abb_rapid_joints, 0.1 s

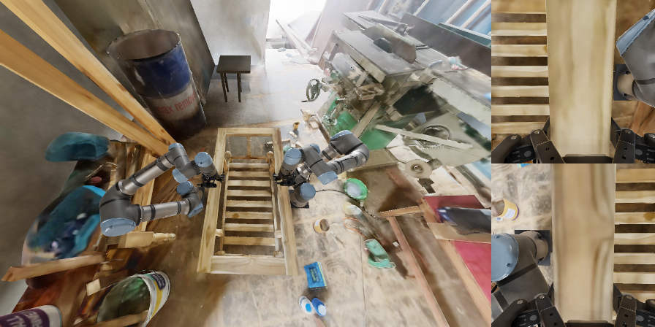R joints 27 -47 -115 -108 93 -64, 19 -243 518, -5 -3 -100, -1 100 -3, 70. L joints -147 -52 -115 -103 90 -238, 10 202 511, 1 0 -100, -1 100 0, 73. Camera -329 -19 1390, 49 2 -87, 3 -100 -1
T_ROB_R: MoveAbsJ [27.4,-47.5,-114.8,-108.1,93.5,-63.7], vmax, fine, tool0;
T_ROB_R: g_MoveTo 70.2;
T_ROB_L: MoveAbsJ [-146.9,-52.1,-114.7,-102.8,90.5,-237.7], vmax, fine, tool0;
T_ROB_L: g_MoveTo 72.5;

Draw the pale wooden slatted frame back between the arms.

T_ROB_R: MoveAbsJ [27.3,-47.1,-116.0,-106.6,93.4,-63.6], vmax, fine, tool0;
T_ROB_R: g_MoveTo 53.6;
T_ROB_L: MoveAbsJ [-147.0,-51.9,-115.3,-101.4,90.3,-237.6], vmax, fine, tool0;
T_ROB_L: g_MoveTo 56.9;
